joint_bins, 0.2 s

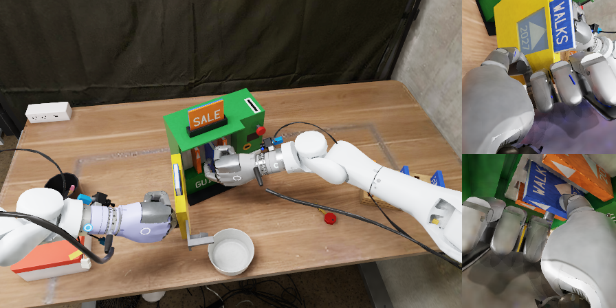R joints -7 -38 -67 -81 -134 6 -40, 629 34 130, 89 37 -25, 35 -93 -12, 10, tips -57 -151 226, -56 -169 228, -30 -142 132, -9 -145 129, 10 -152 121. L joints -67 74 160 -109 109 12 45, 479 175 163, 83 -28 -48, -31 -95 1, 0, tips -47 170 207, -49 176 211, -24 157 120, -4 160 116, 15 165 107. Camera 35 94 876, 62 -11 -77, -18 -98 0

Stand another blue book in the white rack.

128 128 128 128 128 128 128 68 125 134 131 126 124 130 128 128 128 128 128 128 128 128 128 128 128 128 128 128 128 128 0 128 128 128 128 128 128 128 128 128 128 128 128 128 128 128
